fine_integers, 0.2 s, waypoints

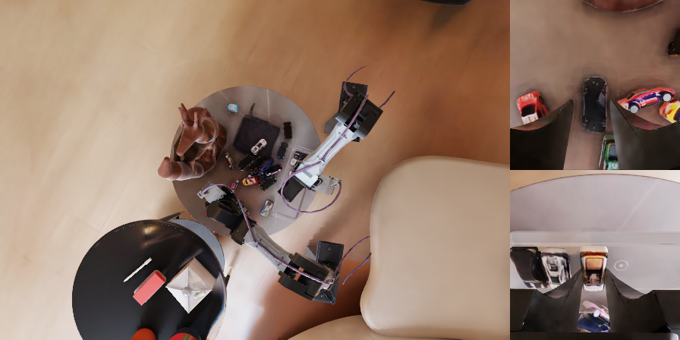R 160 -31 23, -22 3 -98, 18 98 -1, 27. L 428 102 35, 51 -41 -76, -61 -79 2, 44. Camera 300 26 1290, 2 -4 -100, -99 -16 -1
15953,-3062,2298,-2595,-29089,-148,2662,42811,10181,3529,25959,-8704,9602,4372

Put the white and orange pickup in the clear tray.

16089,-3652,2296,-2656,-29183,340,3149,42423,10297,1937,26102,-8685,9170,4384
